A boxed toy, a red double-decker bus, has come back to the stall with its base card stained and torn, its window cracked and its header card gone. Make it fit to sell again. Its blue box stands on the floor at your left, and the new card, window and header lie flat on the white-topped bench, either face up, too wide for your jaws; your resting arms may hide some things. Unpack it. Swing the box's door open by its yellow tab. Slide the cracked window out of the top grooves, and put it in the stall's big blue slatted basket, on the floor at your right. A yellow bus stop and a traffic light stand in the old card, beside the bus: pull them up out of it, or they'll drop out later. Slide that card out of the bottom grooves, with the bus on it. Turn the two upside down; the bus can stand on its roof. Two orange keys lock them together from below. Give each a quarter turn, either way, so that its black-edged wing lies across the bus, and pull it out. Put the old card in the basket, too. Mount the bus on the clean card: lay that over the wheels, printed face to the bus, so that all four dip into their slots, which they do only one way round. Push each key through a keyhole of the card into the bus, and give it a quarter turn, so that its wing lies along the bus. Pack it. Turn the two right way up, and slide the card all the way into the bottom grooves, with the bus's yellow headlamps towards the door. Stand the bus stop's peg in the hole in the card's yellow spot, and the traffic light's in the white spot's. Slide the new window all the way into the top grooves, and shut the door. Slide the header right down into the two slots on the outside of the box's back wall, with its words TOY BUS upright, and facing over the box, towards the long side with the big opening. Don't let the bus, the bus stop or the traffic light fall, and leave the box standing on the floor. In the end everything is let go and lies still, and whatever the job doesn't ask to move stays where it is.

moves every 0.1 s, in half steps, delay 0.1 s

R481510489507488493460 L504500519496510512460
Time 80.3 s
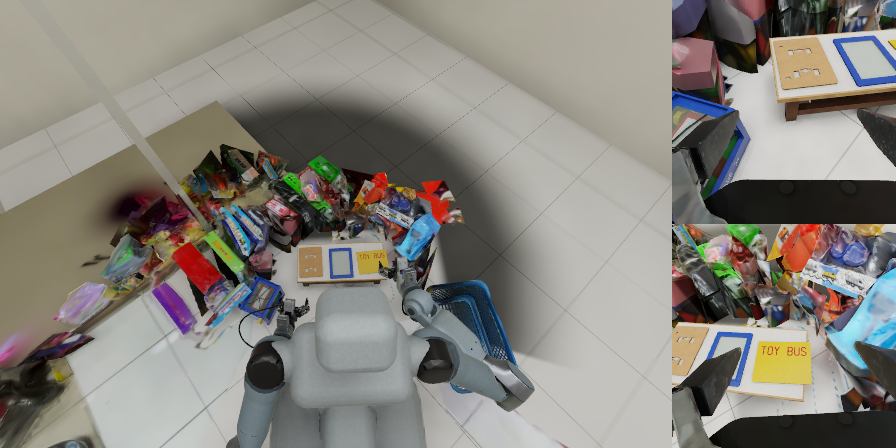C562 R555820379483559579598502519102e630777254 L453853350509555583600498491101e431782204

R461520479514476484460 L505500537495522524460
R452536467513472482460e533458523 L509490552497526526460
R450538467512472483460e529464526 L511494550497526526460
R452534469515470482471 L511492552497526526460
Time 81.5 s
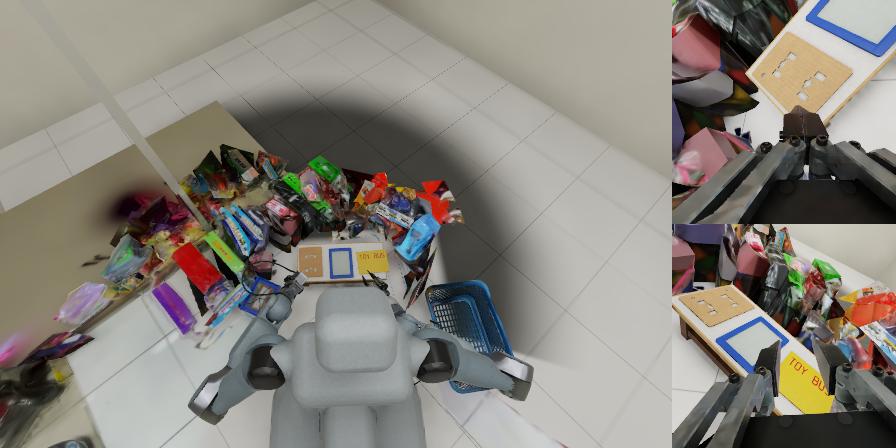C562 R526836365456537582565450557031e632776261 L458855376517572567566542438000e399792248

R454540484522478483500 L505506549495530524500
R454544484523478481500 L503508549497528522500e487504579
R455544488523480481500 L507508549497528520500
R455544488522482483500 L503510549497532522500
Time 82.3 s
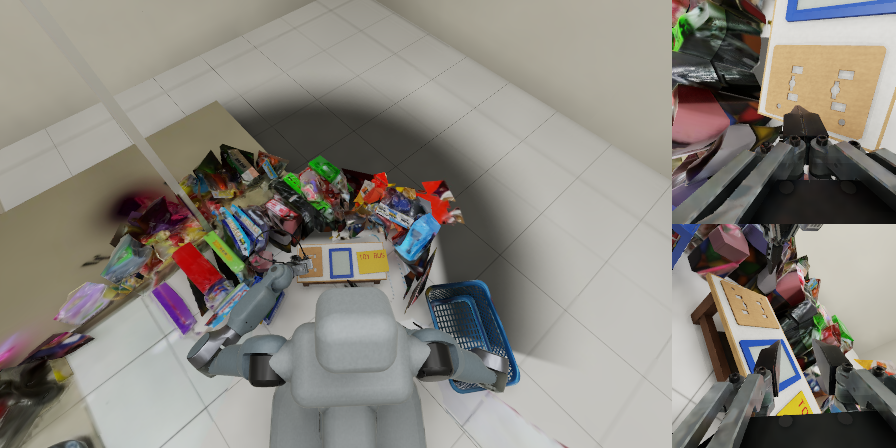C562 R506850360439519577532417546031e621790267 L461859395522582554517551416000e393790280

R456548496529484482500 L505514549496532518500
R456550496528486484500 L501514551498532518500
R456552498528486484500 L503516549498532516500
R454552498528486484500 L502518549498532516500
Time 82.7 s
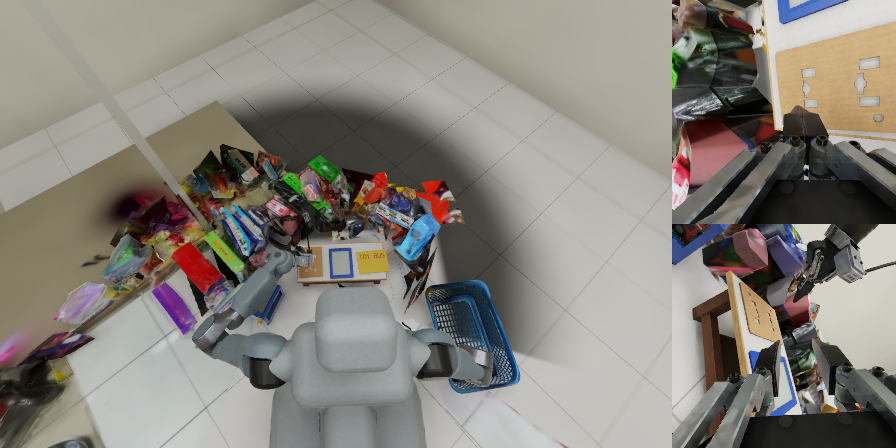C562 R496859359433510573517406529031e613798271 L463861404524585546489550414000e396788294

R457554502530488484500 L502520549498534516500
R457554502530488484500 L502520549498534516500
R458556500531488482500 L500520548498532516500
R470564510522492487500 L500518542496528512500
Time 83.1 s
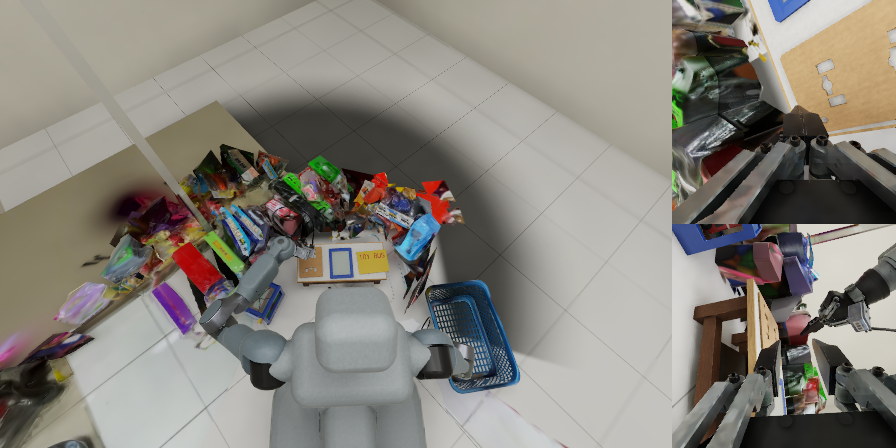C562 R486868358427501568505400507031e601805277 L465865413526589539462546420000e400786306

R484572516511496491500 L499516536497524510500
R494568517509496493500 L496514530499520510500
R496542512505498495500 L498510518499512506500
R503520506 L497522510499506504500
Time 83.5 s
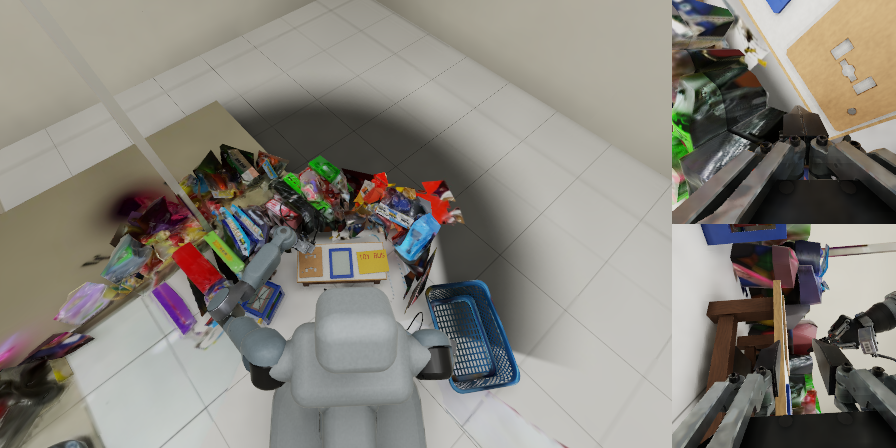C562 R483879361425500566501400501031e591810281 L465868419526590534449543425000e404784314

R500504500 L497532506
L502532502498504502500
L500526502
L499520504500502502500
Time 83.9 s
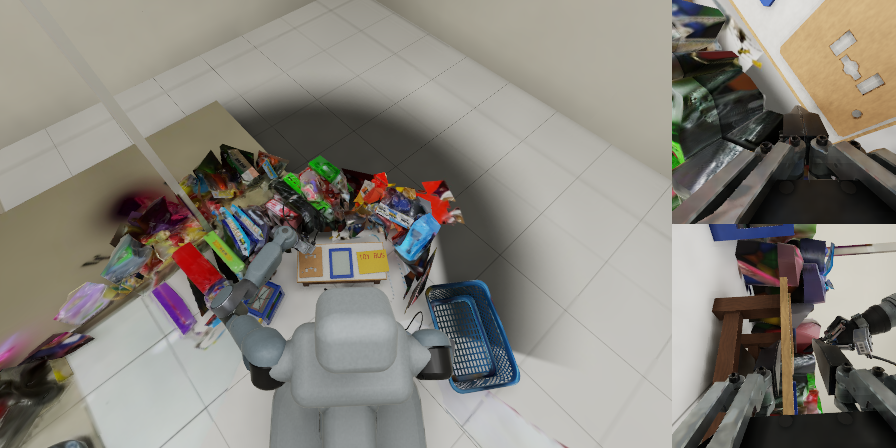C562 R483879361425500566501400501031e591810282 L465873420526591533446542427000e407785316

L499518504
L502516502500504500500
L500516502
L497516504
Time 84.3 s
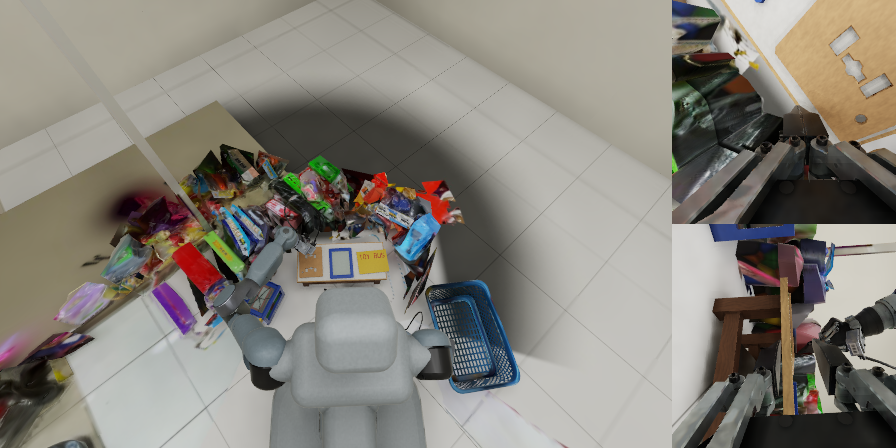C562 R483879361425500566501400501031e590810282 L465877420526591532445541428000e408785317

L500512502500502502500
L500506502
hold
hold
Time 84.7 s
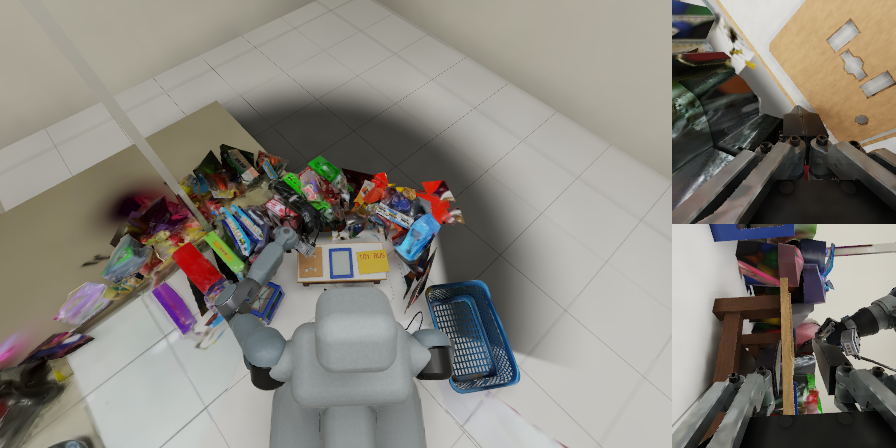C562 R483879361425500566501400501031e590810282 L465878421525591532444541428000e409786317

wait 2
L502504500
L502510500
L502514500
L500516500
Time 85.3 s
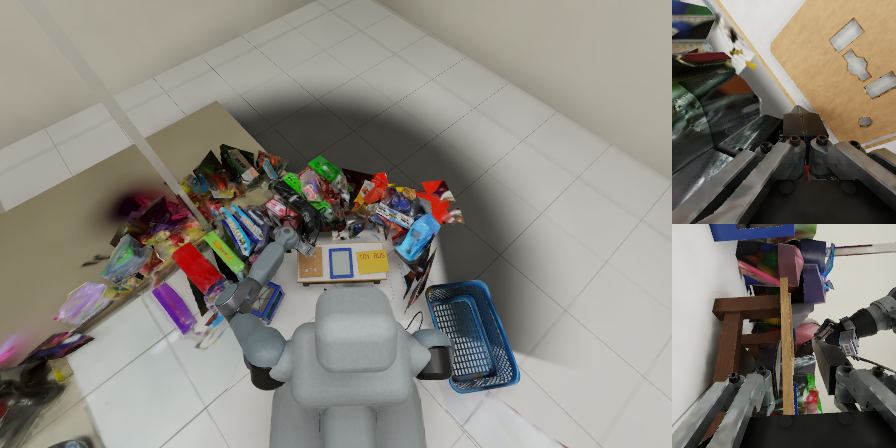C562 R483879361425500566501400501031e590810282 L465879421526591532444541428000e410786318

L500516498
L498516498
L500500500
L500500500500500500500
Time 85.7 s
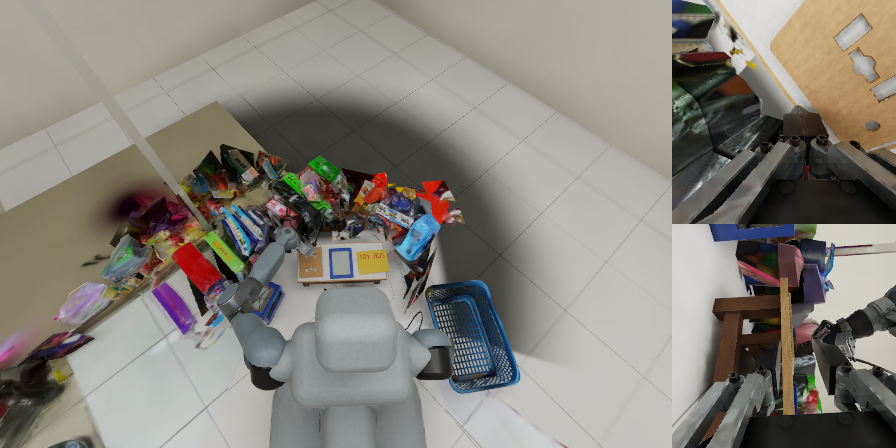C562 R483879361425500566501400501031e590810282 L466880422526591533444542428000e411786318

hold
hold
hold
hold
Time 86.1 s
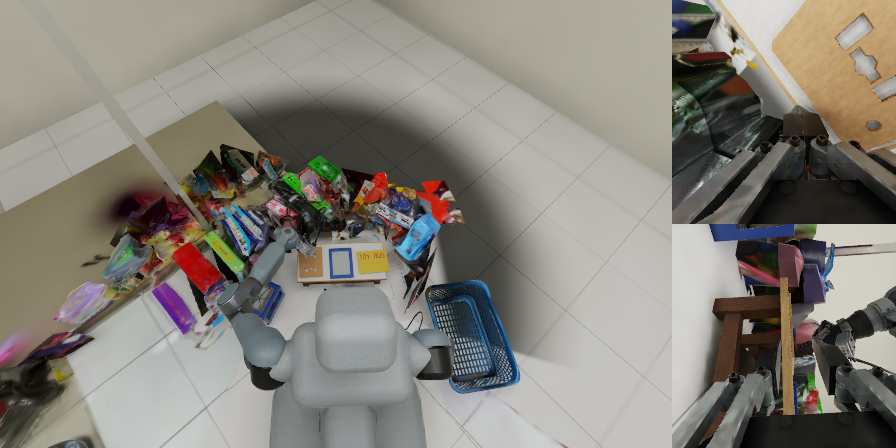C562 R483879361425500566501400501031e590810282 L466880422526591533444542429000e410786318

hold
L499502494
L498502488
L498502484498500502500
L496504481
L500502468
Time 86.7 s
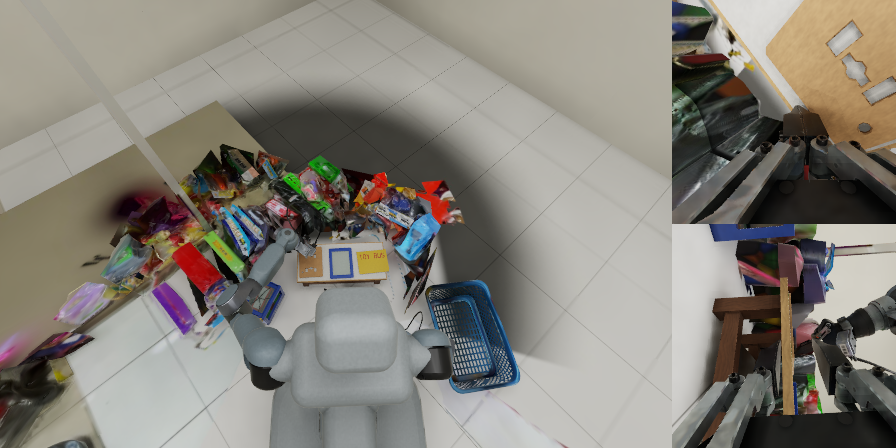C562 R483879361425500566501400501031e590810282 L466880420525591533444541429000e409786316

L500502456
L504502452
L506502458
L505502464
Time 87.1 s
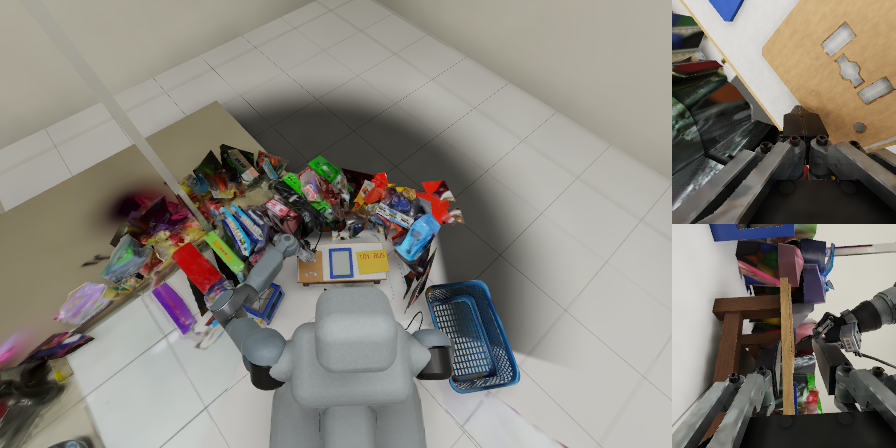C562 R483879361425500566501400501031e590810282 L466880412525591533444541429000e405787312

L503502478
L503502480
L501502480
L501502480
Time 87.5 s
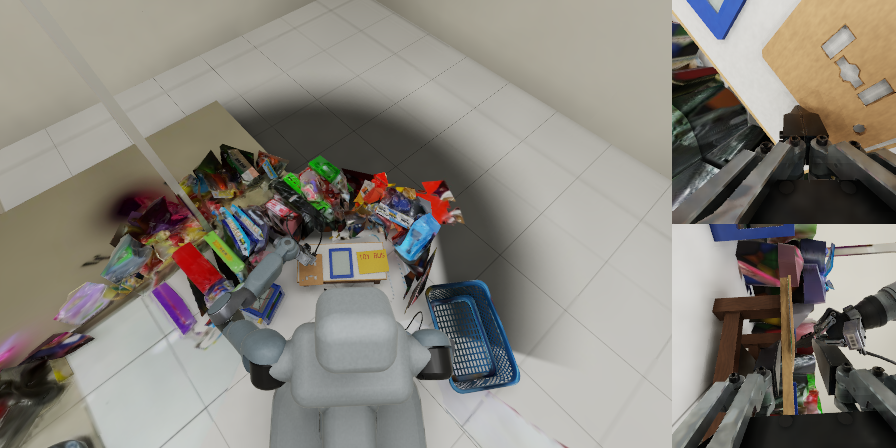C562 R483879361425500566501400501031e590810282 L466880409525591533443541429000e403787309

L500502482
L501502480
L501502480
L500502486
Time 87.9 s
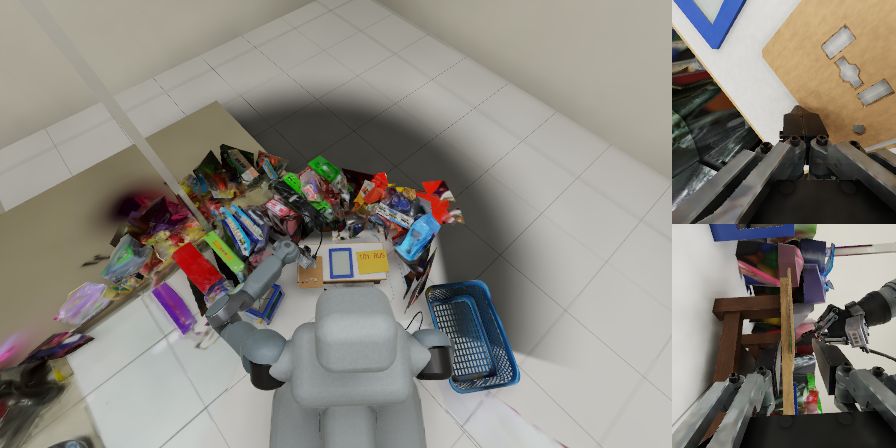C562 R483879361425500566501400501031e590810282 L466880406525591533443541429000e402787307

L501502492
L499502496
L499502496
L499502496
L499502496
L499502496
L499502496
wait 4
R486500512 L499492508
R472500525 L500482516
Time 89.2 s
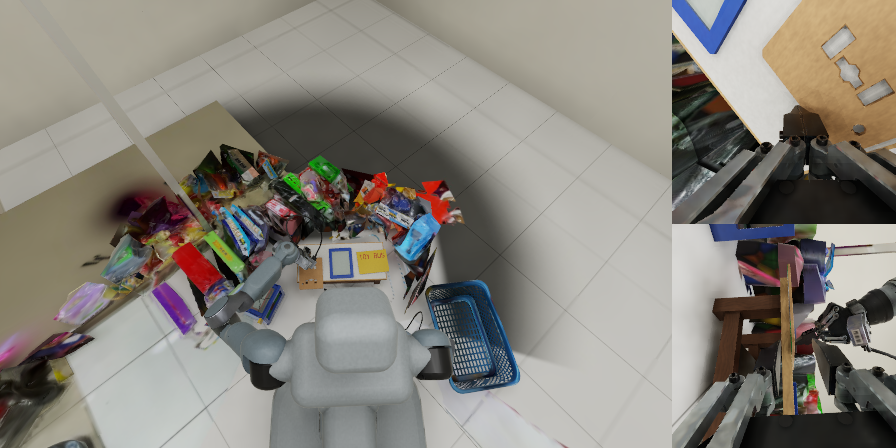C562 R482880362425500566500400501031e589810283 L466880405525591532444540428000e401787306

R470496528 L498454512
R477500523 L503426506502498498500
R479502519 L503412504
R486500512 L507438507
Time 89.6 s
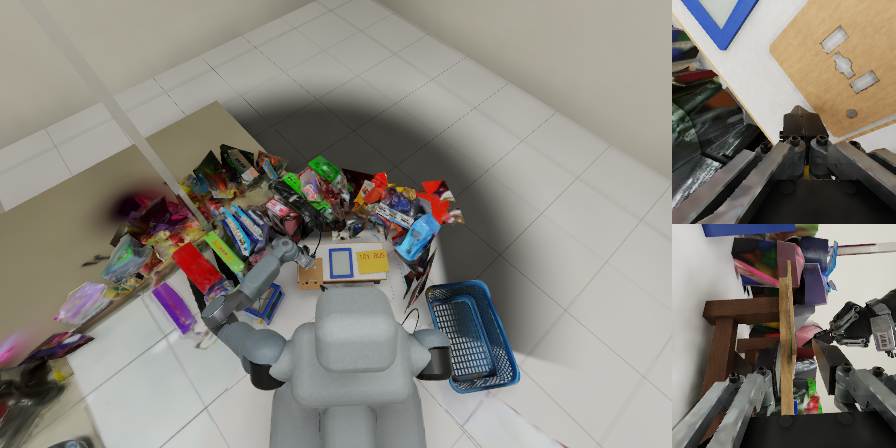C562 R476879367425500566500400500031e585811285 L465871403524592530444539427000e398784305

R496500503 L491454493503492494514
L471456472499482492509
L464454469499480494507
R502500500500498502469 L466460467499480492522
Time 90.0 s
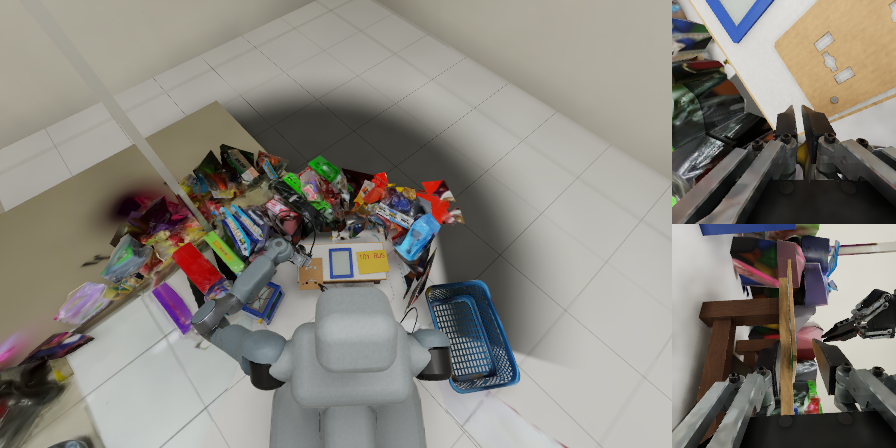C562 R476879367425500566500400500031e584812286 L460863398524592532454540421008e392781300

R502500500500498502469 L463468463499476492522
R502500502500500500481 L460476466499478494516
L467474463499478492505
L459474460499474490500
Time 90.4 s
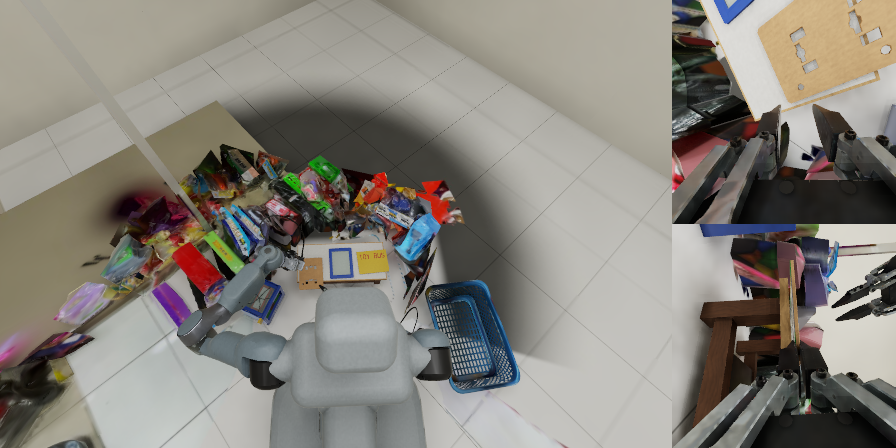C562 R476879367425500566501400501004e584812286 L451859389524591533471539413030e384776290

L464478467499480492500
L464480465499478492500
L461478460499474490500
L464484465499480494500
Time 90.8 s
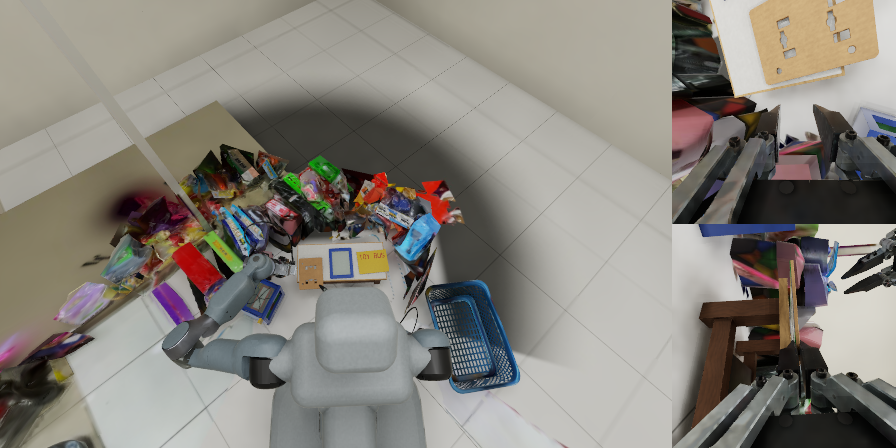C562 R476879367425500566501400501004e586811286 L443856380524591534490538408030e378769279

R515474496500502500497 L468486467499480494500
R527448492500506500497 L465486461499474492500
R525444491e560480492 L464488465499478494500
R537460493500506502497e548482490 L472490466499482494500e487464462
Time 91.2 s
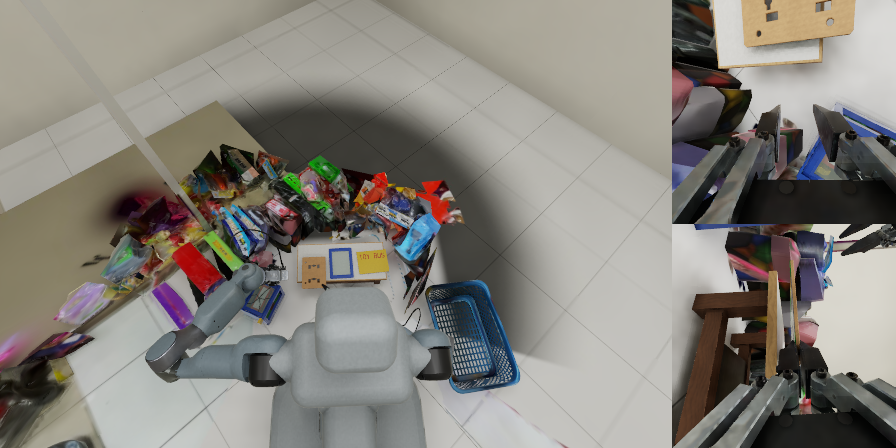C562 R481872366427500568500400501004e593809284 L435854371523591536507535407030e373759270

R557476494502508500497 L470490466499478492500e485456464
R569488495500512500497 L469492463497478492500
R569490497500512502497 L467496463497478494500
R569488499500512502497 L469496463499476494500
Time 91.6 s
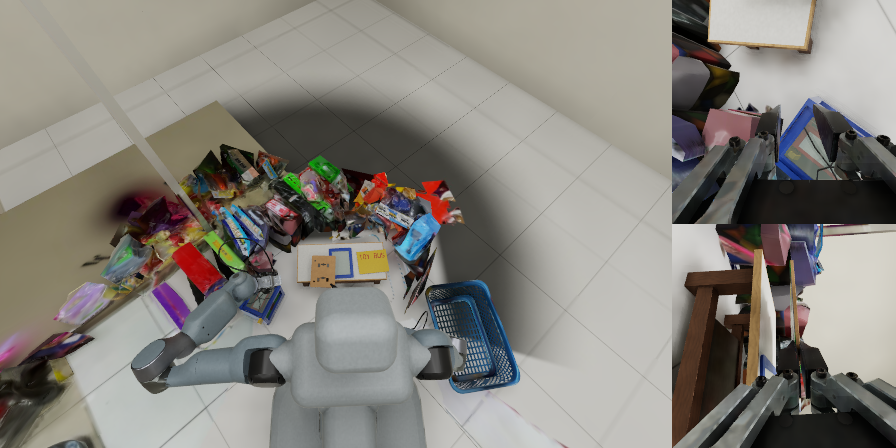C562 R493869366432500573501400500004e601805280 L429854363523590537525531408030e370747265

R570492501500512500497 L471498462499478494500
R570494503500512500497 L473500460497480494500
R572496506500512500497 L471504458497478494500
R570498505500512500497 L473504458497480494500
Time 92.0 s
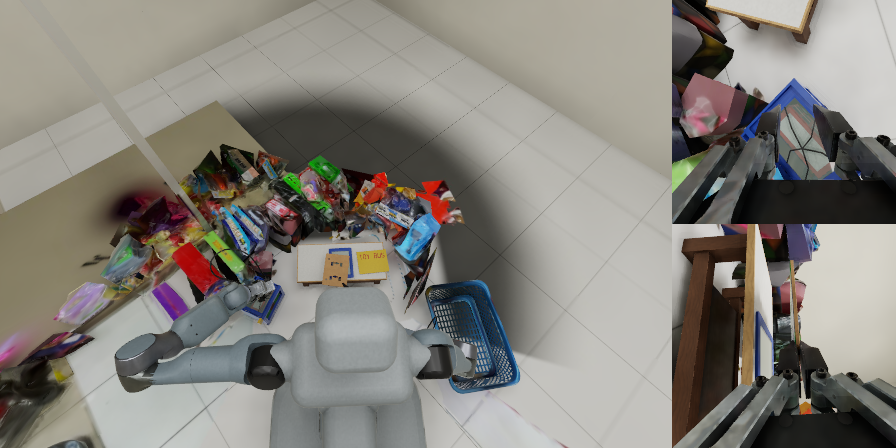C562 R508868366438500579501400501004e608802276 L423853356522589540543527414030e368729268

R570500505500512500497 L474510452497480494500
R572502508500512500497 L474510452497478494500
R571504510500512500497 L478510455495478493500
R571508512502512500497 L479508461497480492500
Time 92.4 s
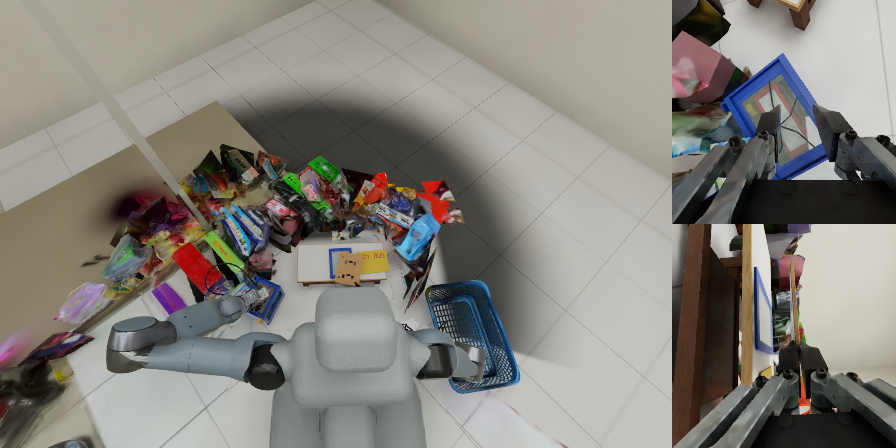C562 R522868368446500584501400501004e612799273 L418856345521590540558521421030e369714276

R573512512500512500497 L479510461499478492500
R573514512498512498497 L477512461497478492500
R557524510500508498497 L480516451495474489500
R544536506500506500497 L473520446497468490500
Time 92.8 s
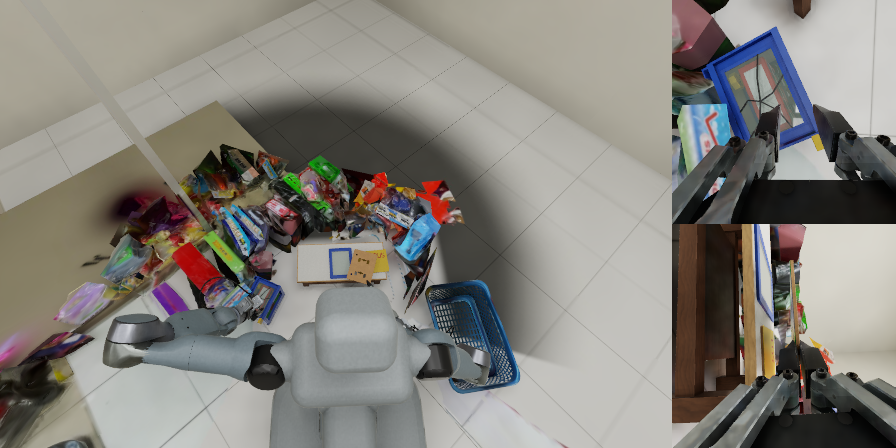C562 R535871370452500588501400500004e613798271 L414858336521589541572514433030e370710277

R526528503 L481514463499480494500
R512522504 L482516467497484494500
R501522504 L482516469499478492500
R499524504 L481520463497478494500
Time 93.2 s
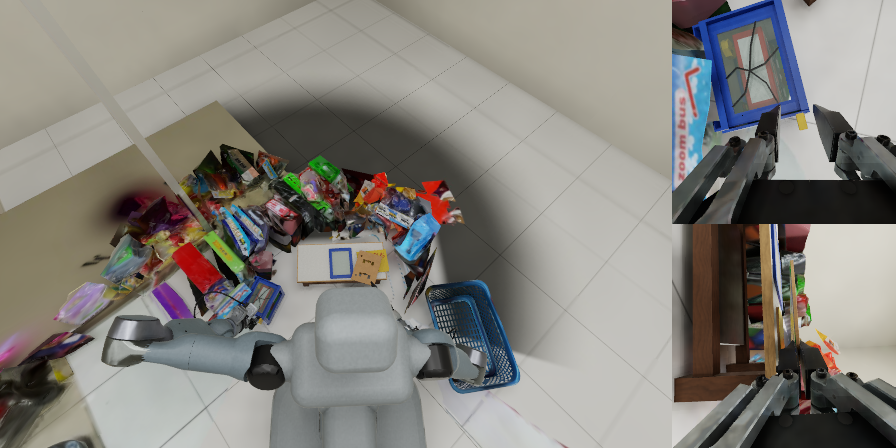C562 R538876370454500589502400501004e611800271 L410862328520588542583508445030e370710278

R502514502 L491512479499488496500
R502506500 L491508489501490496500
L492508487501488496500
L492510483498490498500
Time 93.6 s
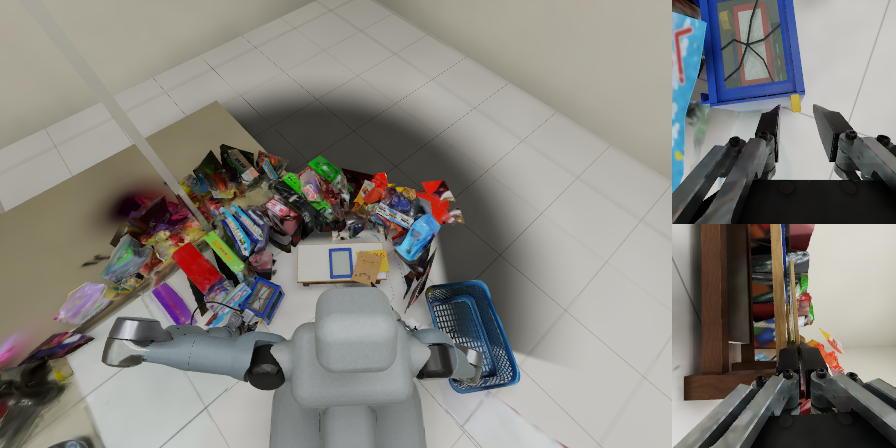C562 R539878371454500589501400501004e609801272 L409864323519588543588504453030e369711277

L494508487500492498500
L493506493500492498500
L493506491500492498500
L495504493500492498500
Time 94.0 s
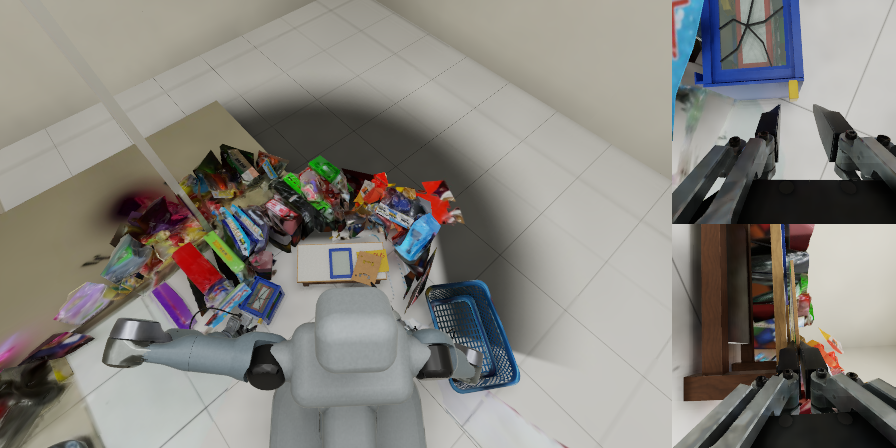C562 R539878371454500589501400501004e609801272 L408866320519588543590502457030e369712277

L493506489500492498500
L494504497
L496502499
L499500506
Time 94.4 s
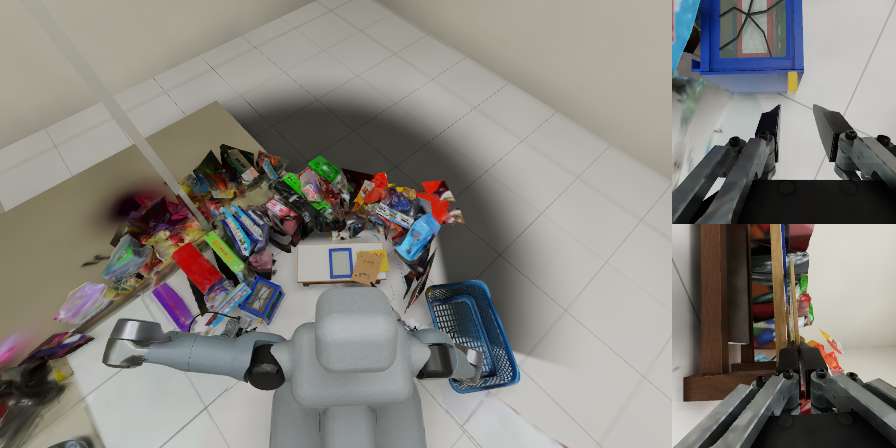C562 R538878371454500589501400501004e609801272 L407867318518588543592500460030e369713276

L499500506
L499500506
L499498506
L499498506
L499500506
L499500506
L499498506
L499498506
L499498506
L499498506
L499498506
L499498506
L499498504
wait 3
R500500500500500500528 L505518511
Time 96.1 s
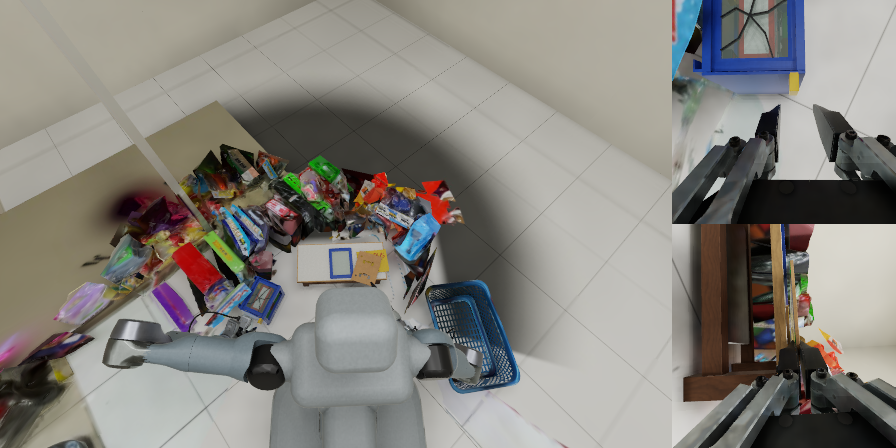C562 R538878371454500589501400501004e609801272 L407867318518588543592501461030e369715275

R500500500500500500528 L509538521
R514500474500500500521 L511540526
R527500447500500500505 L506534527
R532506440 L503528521
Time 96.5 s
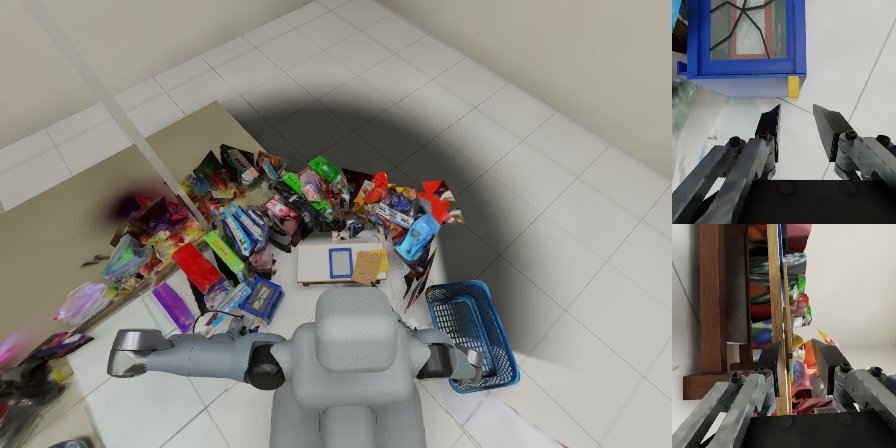C562 R541878366453499588502400500030e611800270 L409874322518588543592501461030e368723271

R519474462 L504524519
R508440483 L504526517
R503438494 L504520515
R501438494 L502518514
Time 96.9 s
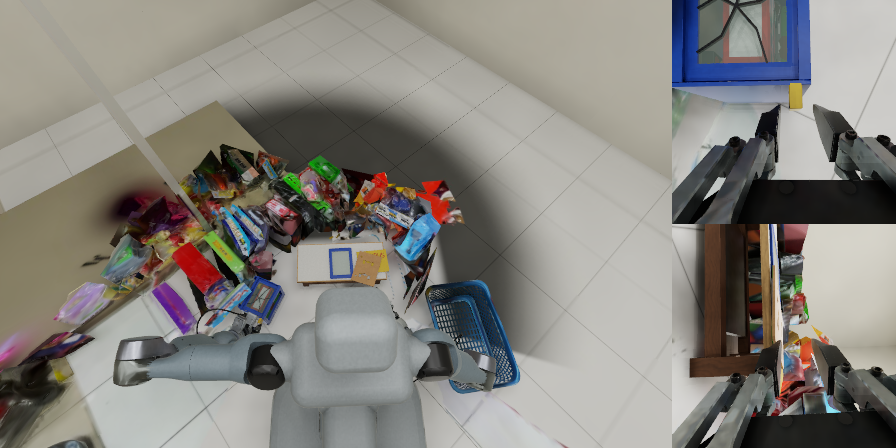C562 R544870361453500588501400501030e618793266 L410879324518588543592501461030e367730267

R501438492 L504518515
R503442492 L504518513
R501464496 L501510508
R503472496 L499504504
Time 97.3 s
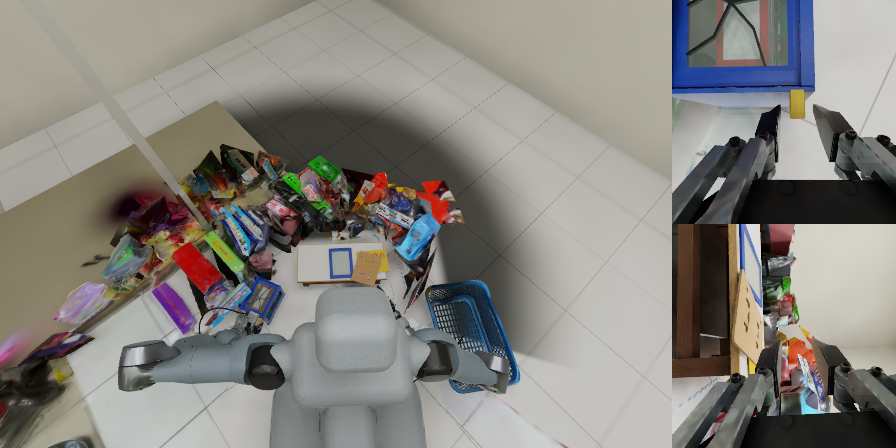C562 R544860360453500588501400500030e624787264 L410882326518588544592501461030e368734265

R503472496
R504472497
R502476498
R504482499
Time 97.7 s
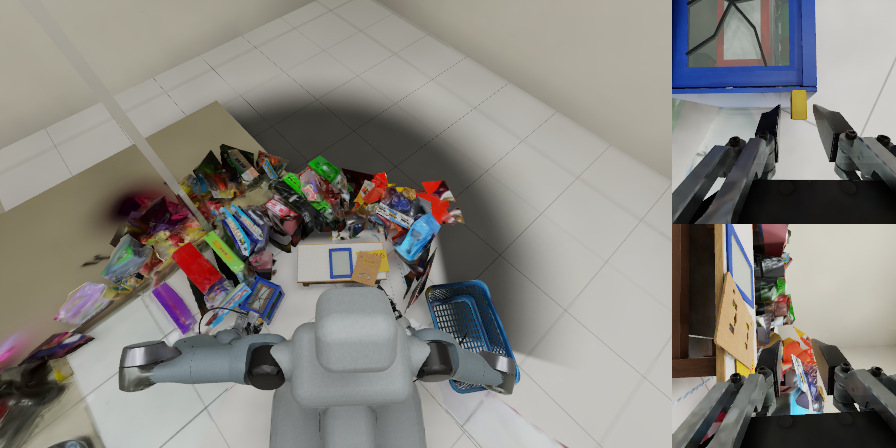C562 R544855359453500588501400500030e627784264 L410883326518588544592501461030e368735265

R502484498
R502486498
R504484499
R504484499
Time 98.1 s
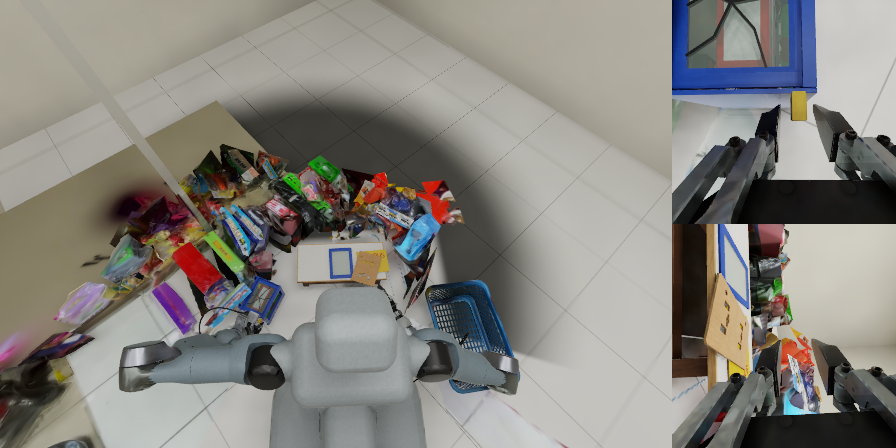C562 R544852359453500588501400500030e629782264 L410883326518588544592501461030e368735265

R504490499
R502498500 L500500500500500498470
L500500500500500498470
L498500500500498500481
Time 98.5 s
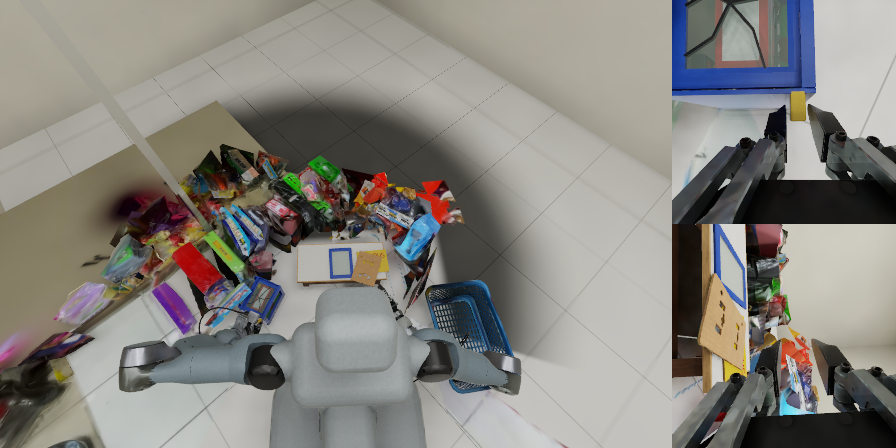C562 R544850358453500588501400500030e630781264 L410883327519588544592500460012e368735265

L498500500500498500489
L500500500500500500489
L500500500500500500489
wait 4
L490500487496516501490
L481500473491532505490
L474500468491536507490
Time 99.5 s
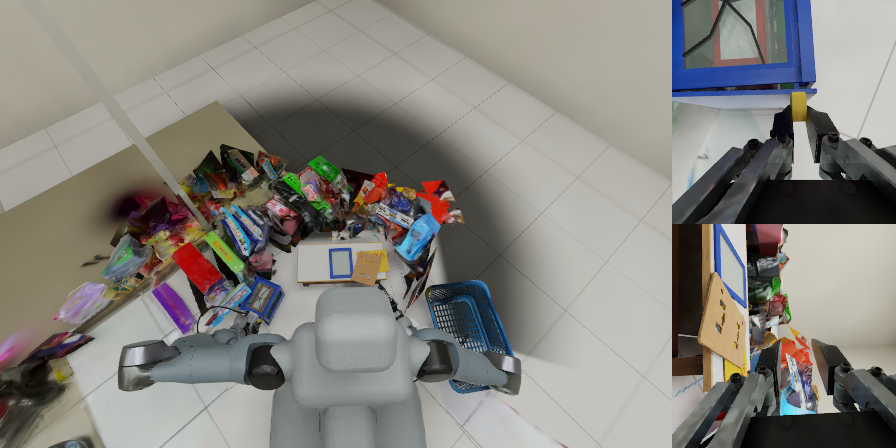C562 R545851359453500589501400501030e630781264 L409883324522590539587500450012e367733266

L474500470491536505490
L471500472491536507490
L467500475493536507490
L467500477493536507490
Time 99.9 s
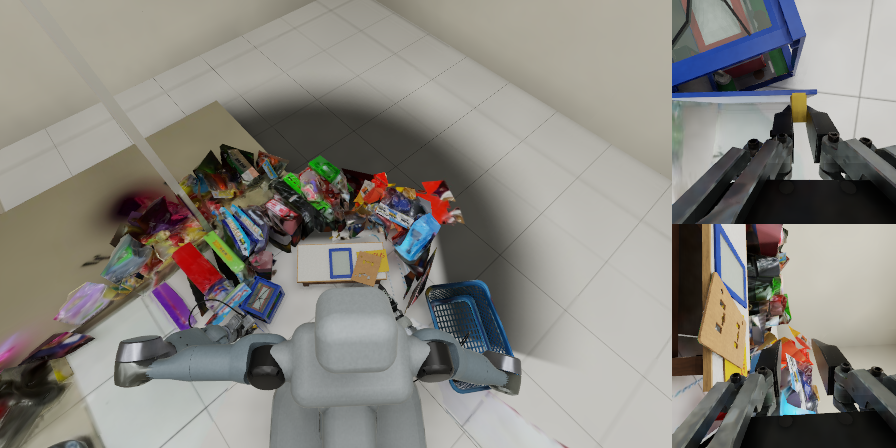C562 R545851359453500589501400501030e630781264 L404883318527592527570500428012e367729268

L464500479493536509490
L462500483495536509490
L462498485495536509490
L459498486495536509490
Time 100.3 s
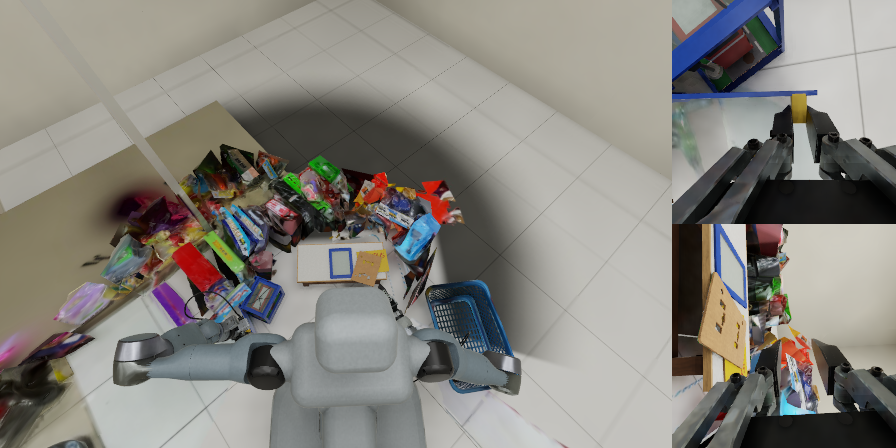C562 R545851359453500589501400501030e630781264 L397883314527595515547500412012e367728268

L461498491495538509490
L461500493497536510490
L462500495499536510490
L462500499499536510490
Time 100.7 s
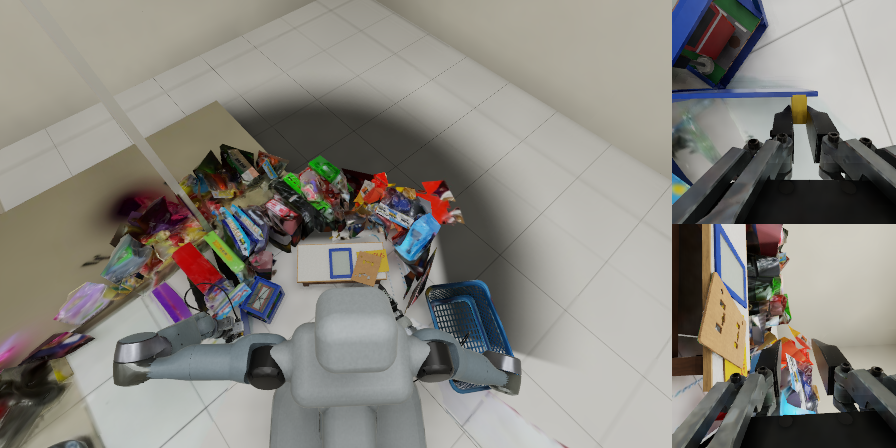C562 R545851359453500589501400501030e630781264 L389883312523597505520501402012e367728268

L462500501499536510490
L463500505499536510490
L463500507499536510490
L462500509501536508490
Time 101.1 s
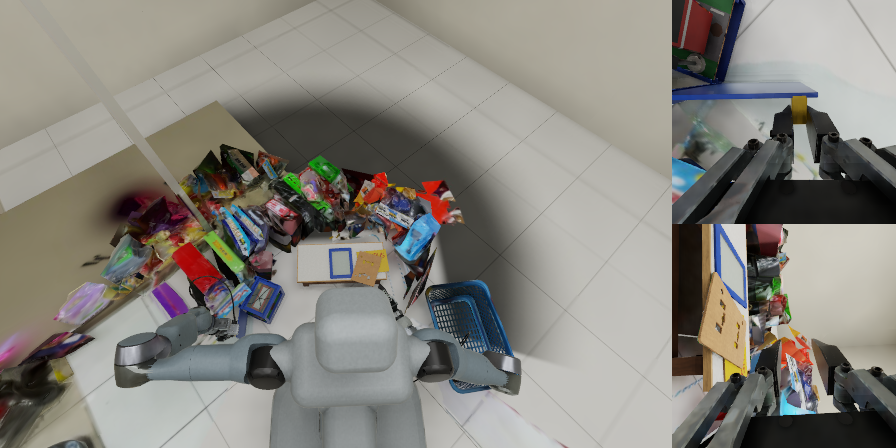C562 R545851359453500589501400501030e630781264 L381883312516599499492500400012e367730267

L464500511503536508490
L464500515503536510490
L466500516503536510490
L467500518503536508490
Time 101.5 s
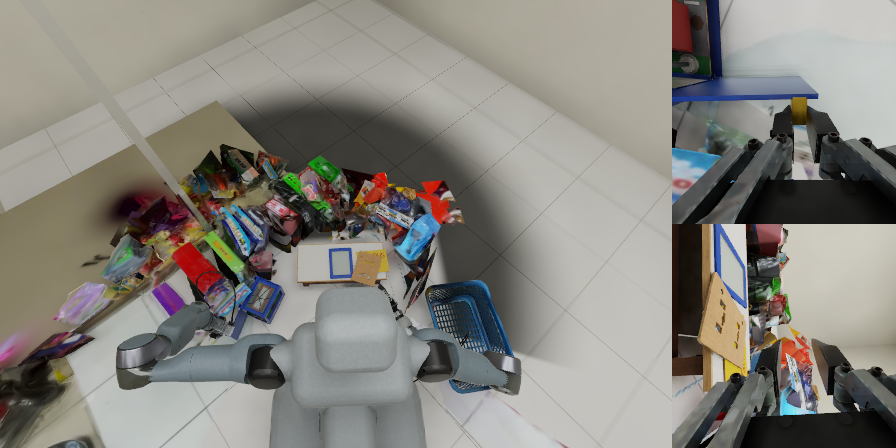C562 R545851359453500589501400501030e630781264 L374883314508600497465500406012e367732267

L469500520505536509490
L471500520505532509490
L478500517503526506490
L482500516503522504490
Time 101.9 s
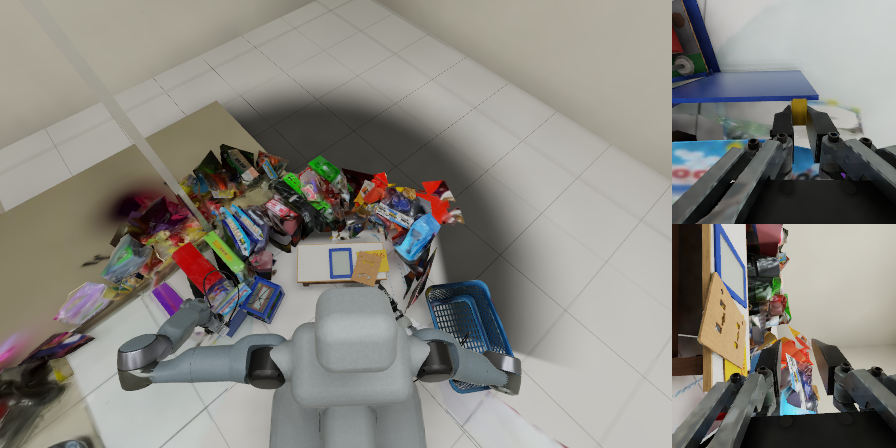C562 R545851359453500589501400501030e630781264 L368883318502600499444500417012e367734266

L491500509502512502490
L493500507502510502490
L491500509502512502490
L490500511502514502490
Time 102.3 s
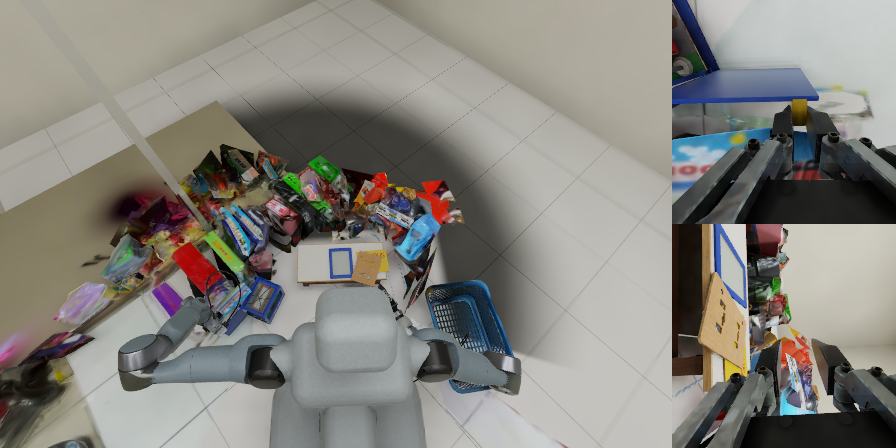C562 R545851359453500589501400501030e630781264 L366883320500600501436500423012e368734266

L490500511504514503490
L490500511504514503490
L493500505502510502490
hold
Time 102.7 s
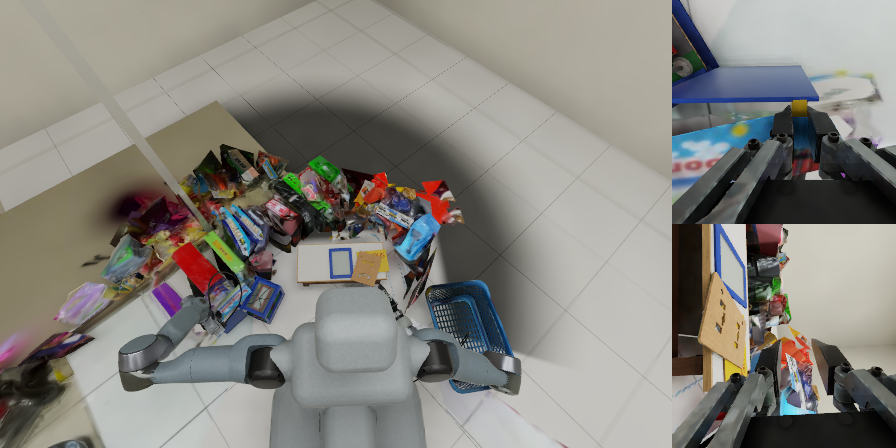C562 R545851359453500589501400501030e630781264 L364883322498600503429501429012e368735266

hold
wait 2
R471490504500492500500 L500500498498500500519
R442482508500486500500 L500500498498500500519
R428472512502482500500 L500500500500500500516
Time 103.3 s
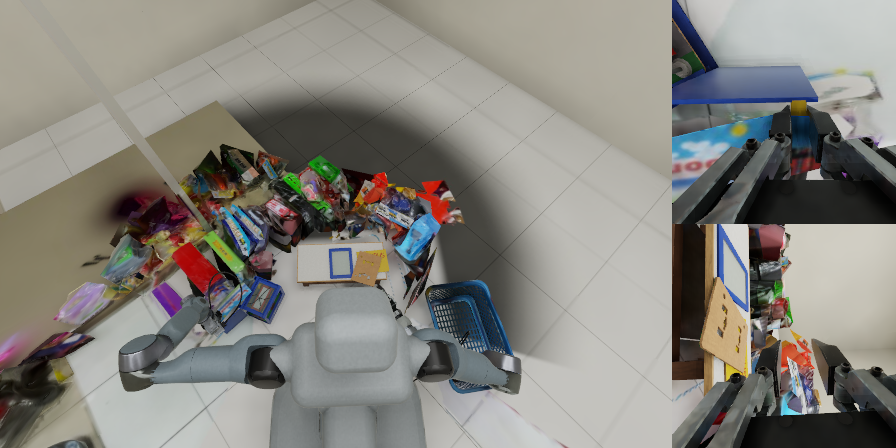C562 R540850359449501586500400501030e630781265 L364883322498600502429500430025e368734266

R449480507502488502500 L502500500500500500505
R449480501502488502500 L502472500502498500500
R434482495500484500500 L504444499506496501500
R424476498502482502500 L505434495506498501500
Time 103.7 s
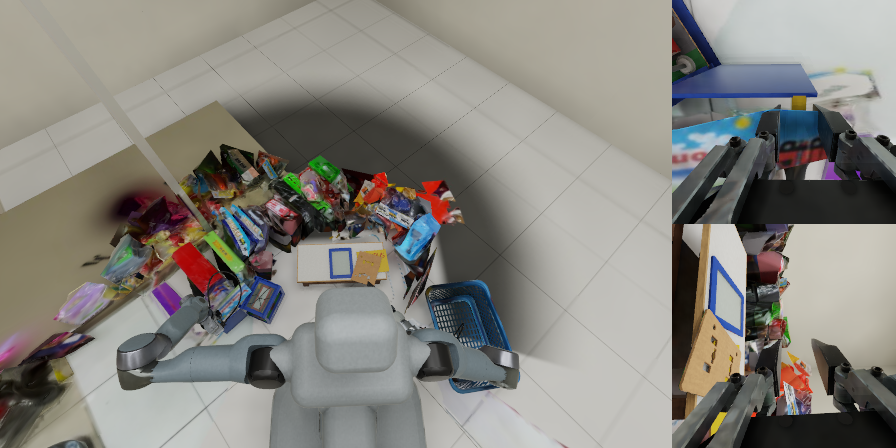C562 R528847360441501581500400501030e629782268 L363877324497600506430502428029e368729268

R448482499502488502500 L512462487
R449486491500486502500 L516482486506494499493
R436486483500482502500 L520486487516488500493
R426482482502482502500 L519484478518488502495
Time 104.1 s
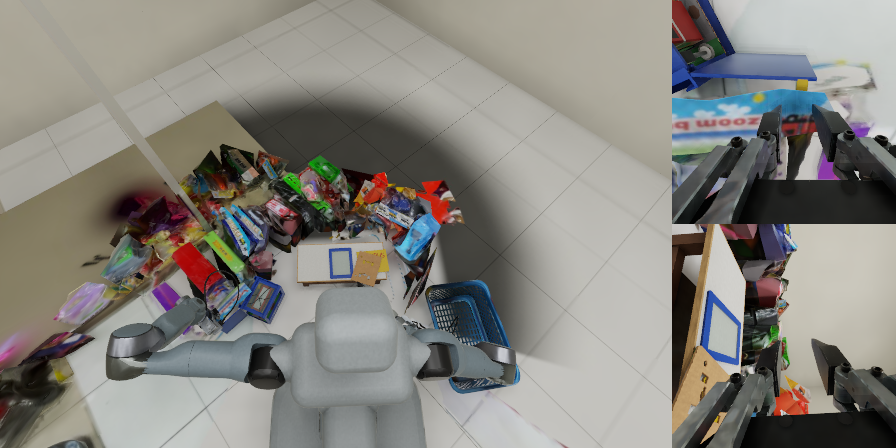C562 R517844358432500574500400501030e628784271 L365870324496599514434507426024e368716272

R449486487500488502500 L517492478510492499500
R452490481500488502500 L517492480508492499500
R439492472500484500500 L515486490516488500500
R428490466500482502500 L522486485518486500500
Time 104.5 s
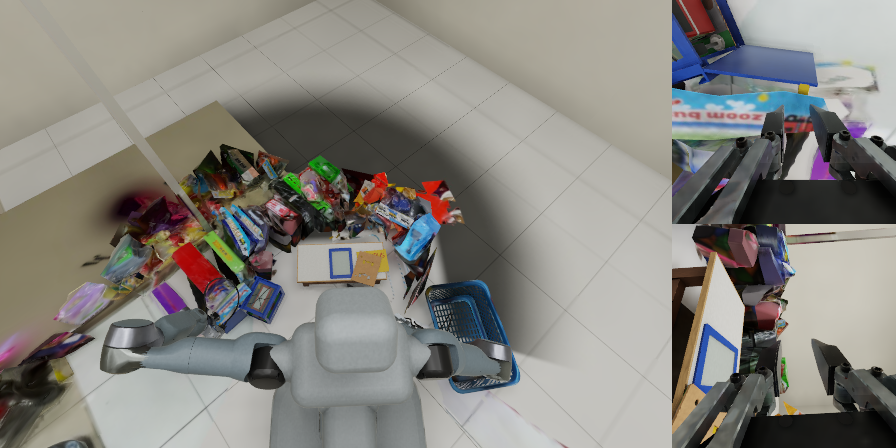C562 R506843354425501567500400501030e626786274 L367868322494597524439516422023e370709274

R453488477502488502500 L516492484510490499500
R455492476502488500500 L516492484512492500500
R444496464500486500500 L513488494520488501500
R433492457500484502500 L521490483518486498500
